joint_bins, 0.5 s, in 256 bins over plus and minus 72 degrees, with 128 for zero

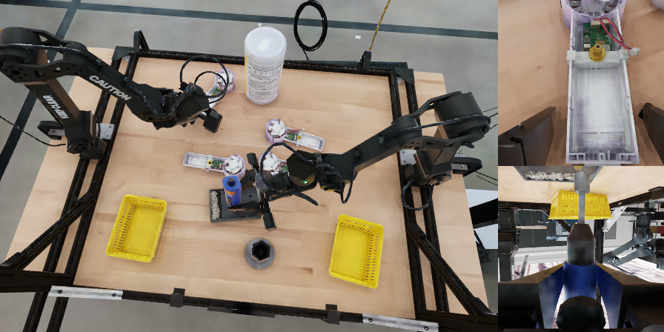R joints 14 114 50 51 -4 1, -142 44 126, -31 92 -22, -95 -32 0, 33. L joints 15 97 33 7 -33 -39, 168 165 20, 63 -30 -71, -43 -90 0, 61. Camera -317 -8 790, 37 2 -93, 9 -100 1

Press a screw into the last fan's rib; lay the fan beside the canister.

128 128 128 127 128 128 0 115 85 115 113 137 147 197
